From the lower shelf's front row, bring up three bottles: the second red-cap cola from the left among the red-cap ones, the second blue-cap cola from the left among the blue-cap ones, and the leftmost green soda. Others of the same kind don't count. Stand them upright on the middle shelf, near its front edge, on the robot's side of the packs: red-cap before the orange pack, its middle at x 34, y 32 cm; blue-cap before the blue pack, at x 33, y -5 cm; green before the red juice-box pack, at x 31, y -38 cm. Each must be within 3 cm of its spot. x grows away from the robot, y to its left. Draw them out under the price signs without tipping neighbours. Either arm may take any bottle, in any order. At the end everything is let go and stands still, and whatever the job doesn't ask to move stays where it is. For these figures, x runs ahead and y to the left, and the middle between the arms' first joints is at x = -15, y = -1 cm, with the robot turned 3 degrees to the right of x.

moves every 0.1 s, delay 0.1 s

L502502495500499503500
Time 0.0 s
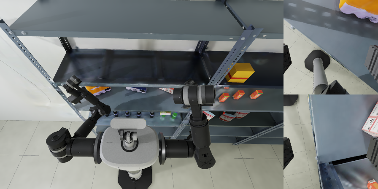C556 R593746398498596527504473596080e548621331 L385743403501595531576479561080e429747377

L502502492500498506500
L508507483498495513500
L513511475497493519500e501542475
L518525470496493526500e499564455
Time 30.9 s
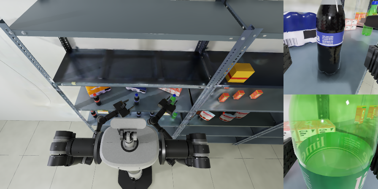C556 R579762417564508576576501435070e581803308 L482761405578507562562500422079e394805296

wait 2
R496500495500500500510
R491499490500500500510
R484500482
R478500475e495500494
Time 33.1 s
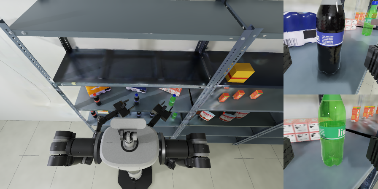C556 R566761401564508576576501435080e577802304 L482761405578507562562500422079e394805296

hold
hold
hold
hold
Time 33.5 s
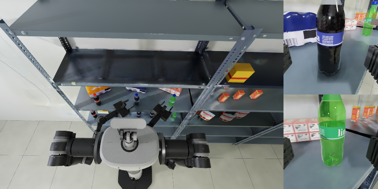C556 R566761401564508576576501435080e577802304 L482761405578507562562500422079e394805296

done
